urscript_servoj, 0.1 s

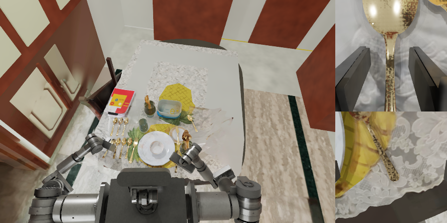R joints 130 -88 -123 -119 23 138 81, 295 -173 96, 25 0 -97, -54 -83 -14, 79. L joints -106 -67 138 -119 -21 98 -30, 452 316 18, 23 -10 -97, -42 -91 -1, 28. Camera -110 -49 1316, 55 -4 -83, -2 -100 3
servoj([2.2632, -1.5292, -2.1444, -2.0836, 0.4047, 2.4009, 1.4146]) # right
rq_move(2) # right
servoj([-1.8502, -1.1763, 2.4078, -2.0743, -0.3635, 1.7107, -0.5270]) # left
rq_move(165) # left

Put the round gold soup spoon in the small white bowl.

rq_move(0) # right
rq_move(189) # left
